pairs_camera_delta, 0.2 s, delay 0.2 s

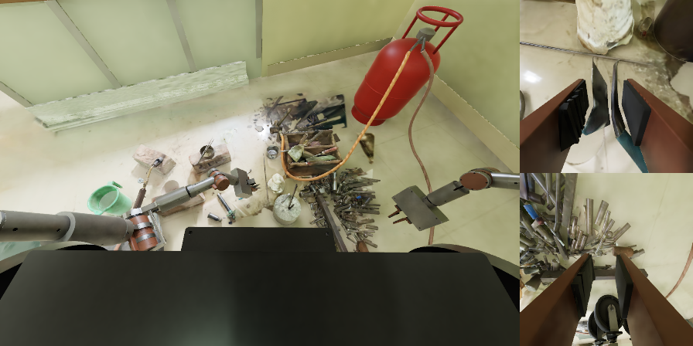R 570 192 712, -20 60 77, 30 79 -53, 20. L -35 78 945, 58 25 78, 26 84 -47, 31. Base. Camera 930, 1 -48 -88

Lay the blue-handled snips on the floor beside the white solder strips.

R: position x=+0 y=+0 z=+0 rotation rx=+0.0 ry=+0.1 rz=+0.0 grip=-1 | L: position x=+1 y=+12 z=+20 rotation rx=+0.0 ry=+0.0 rz=+0.2 grip=-31 | base forward=+0 left=+0 turn_left=+0.0
